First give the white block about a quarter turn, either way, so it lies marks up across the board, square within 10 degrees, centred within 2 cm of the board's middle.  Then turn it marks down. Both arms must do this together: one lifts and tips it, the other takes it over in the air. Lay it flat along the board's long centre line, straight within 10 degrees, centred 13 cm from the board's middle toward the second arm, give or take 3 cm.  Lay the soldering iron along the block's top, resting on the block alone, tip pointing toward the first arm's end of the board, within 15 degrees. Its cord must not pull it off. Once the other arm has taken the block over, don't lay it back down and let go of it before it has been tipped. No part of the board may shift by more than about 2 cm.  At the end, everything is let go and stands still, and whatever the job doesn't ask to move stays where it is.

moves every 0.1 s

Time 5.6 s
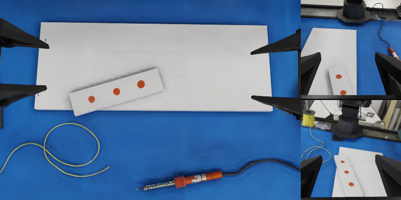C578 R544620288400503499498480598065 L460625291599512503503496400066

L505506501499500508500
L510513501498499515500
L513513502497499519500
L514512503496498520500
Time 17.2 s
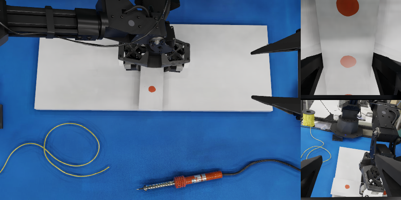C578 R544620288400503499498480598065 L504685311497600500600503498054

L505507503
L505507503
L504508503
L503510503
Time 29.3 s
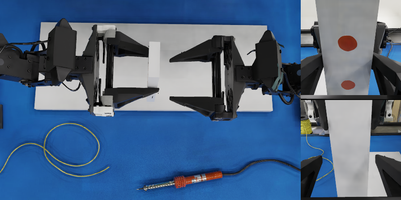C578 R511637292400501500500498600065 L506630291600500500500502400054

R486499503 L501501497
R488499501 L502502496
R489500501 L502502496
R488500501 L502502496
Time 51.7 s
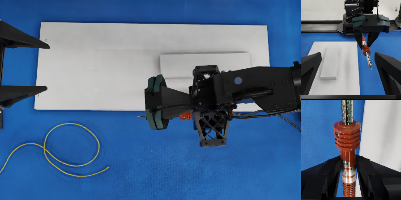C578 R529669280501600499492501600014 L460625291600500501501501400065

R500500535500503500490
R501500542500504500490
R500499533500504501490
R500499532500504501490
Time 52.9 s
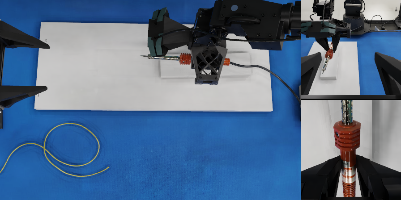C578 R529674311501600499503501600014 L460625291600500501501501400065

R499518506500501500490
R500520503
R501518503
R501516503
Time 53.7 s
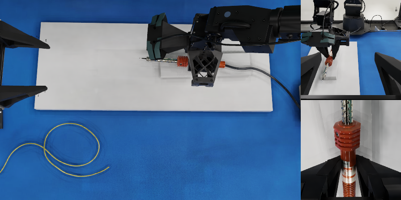C578 R529681312500600499503501600014 L460625291600500501501501400065

R501513502
R502510502
R502507502
R502505503
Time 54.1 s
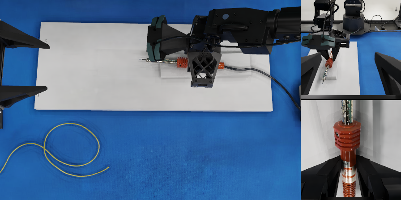C578 R529683312500600499503501600014 L460625291600500501501501400065

R502505502
R502505502
R501504503
R501504502
R501504502
R501504502
R501504503
R501504502
R501503503
R501503502
R501503503
R501503502
R501503503
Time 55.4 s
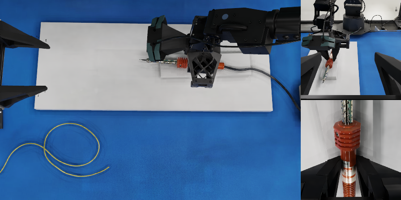C578 R529683312500600499503501600014 L460625291600500501501501400065

R501503503
R501503502500500499514
R501502502500500499505
R501502502
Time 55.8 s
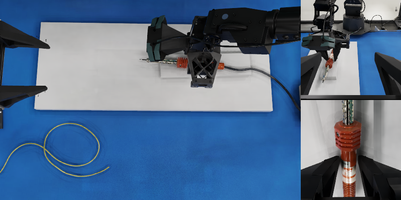C578 R529683312500600499503501600020 L460625291600500501501501400065

R502502503
R501502502
R501502501
R501502502
R501502502500500499517
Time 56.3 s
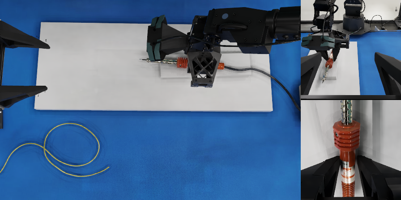C578 R529683312500600499503501600022 L460625291600500501501501400065

R501502501500500499517
R501502502500500499511
R501502502
R501503502
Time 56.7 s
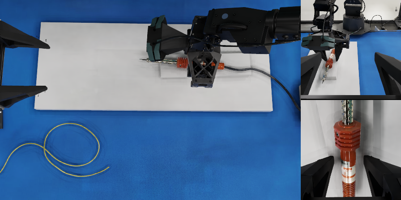C578 R529683312500600498503502600035 L460625291600500501501501400065

R501502502
R501503502
R501491502
R501478503
R498462502
R493448502
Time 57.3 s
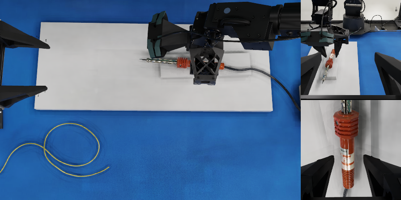C578 R530677312504600498503502600035 L460625291600500501501501400065

R489444501
R487444501
R488453501
R489461500
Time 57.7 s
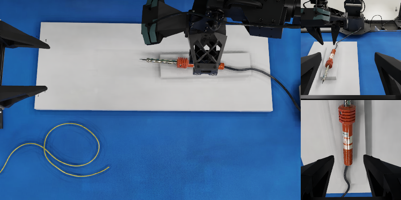C578 R527662313504600498503502600035 L460625291600500501501501400065

R492474500
R495484499
R496489499
R496490499
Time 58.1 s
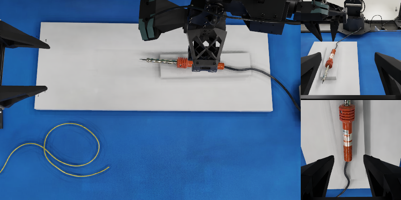C578 R527659313504600498503502600035 L460625291600500501501501400065

R496490499501500503500
R496491499
R496491499
R496491499501500503500
R496491499
R497491499
R497491499
R496491499
R496492499
R496492499
R497492499
R497492499
R496492499
R496492499
R496492499
R497492499
R496492499
R496492499
R496492499
R496492498
R496492499
R497493499
R497493499
R497494499
R498494499
R498494499
R498494499
R498494498
R498494498
R498495499
R498495498
R498495499
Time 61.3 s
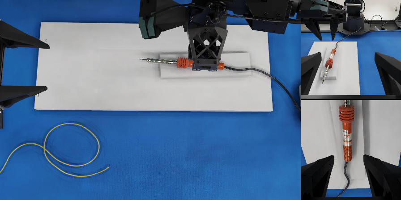C578 R526658313502600498503502600035 L460625291600500501501501400065

R498496499
R498496499
R498496498
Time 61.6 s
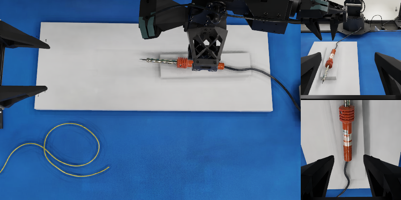C578 R526658313502600498503502600035 L460625291600500501501501400065

done
